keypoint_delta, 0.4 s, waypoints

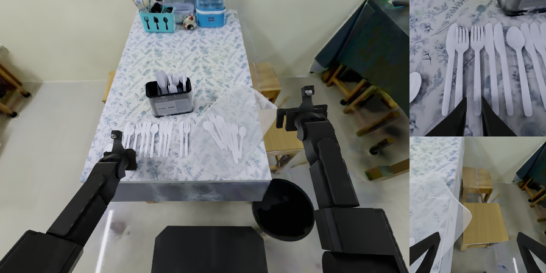R 311 498 395, 11 52 85, 98 -17 -2, 99. L -282 624 296, -3 71 70, 100 2 2, 18. Base. Camera 652, 0 86 50, 100 0 0

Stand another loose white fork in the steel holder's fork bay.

R500500500 L500504503506498502497498502 B500500500
